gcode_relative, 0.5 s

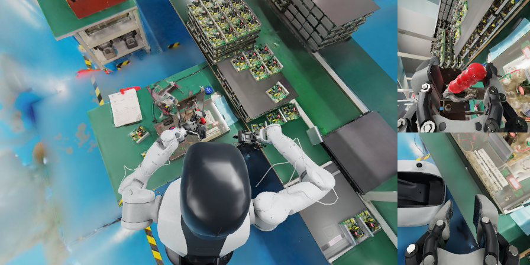R 377 -202 223, -1 81 -59, 100 1 0, 33. L 477 2 346, 64 -74 -19, -43 -15 -89, 60. Camera 77 23 1299, 31 0 -95, 3 -100 1

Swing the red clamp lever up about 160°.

T1 G91 G1 X0.0 Y0.0 Z0.0 A0.0 B0.0 C0.0 S32.2
T2 G91 G1 X5.3 Y3.3 Z55.0 A-12.1 B16.6 C1.8 S59.9
